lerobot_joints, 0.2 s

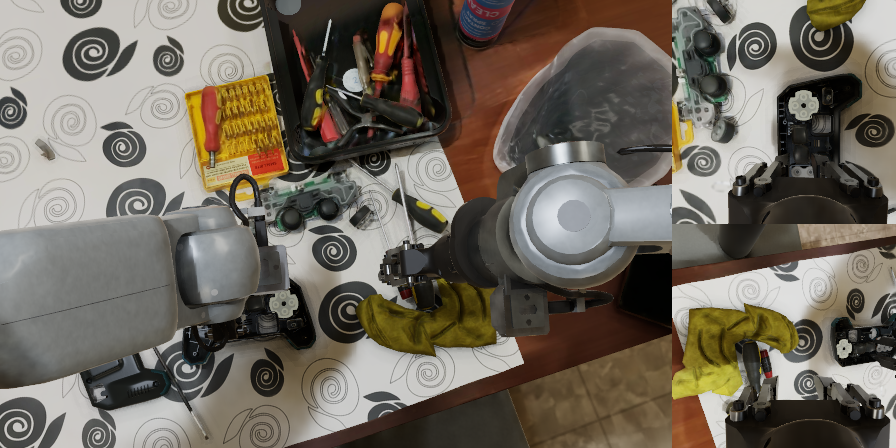R joints 29 28 -85 128 -20 5 -52, 325 -95 107, 12 32 -94, 20 92 34, 42. L joints -46 -80 120 -103 -71 31 14, 362 92 20, 0 0 -100, -98 19 0, 26. Camera 231 11 999, 19 -6 -98, -33 -95 0
{"right_j1.pos": 28.6, "right_j2.pos": 27.6, "right_j3.pos": -84.9, "right_j4.pos": 127.8, "right_j5.pos": -20.0, "right_j6.pos": 5.4, "right_j7.pos": -52.1, "right_grip.pos": 47, "left_j1.pos": -46.1, "left_j2.pos": -80.0, "left_j3.pos": 120.5, "left_j4.pos": -103.2, "left_j5.pos": -71.4, "left_j6.pos": 31.3, "left_j7.pos": 13.6, "left_grip.pos": 29}

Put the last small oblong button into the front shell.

{"right_j1.pos": 28.6, "right_j2.pos": 27.6, "right_j3.pos": -84.9, "right_j4.pos": 127.8, "right_j5.pos": -20.0, "right_j6.pos": 5.4, "right_j7.pos": -52.1, "right_grip.pos": 48, "left_j1.pos": -47.6, "left_j2.pos": -79.7, "left_j3.pos": 120.3, "left_j4.pos": -104.0, "left_j5.pos": -71.4, "left_j6.pos": 31.2, "left_j7.pos": 14.4, "left_grip.pos": 28}
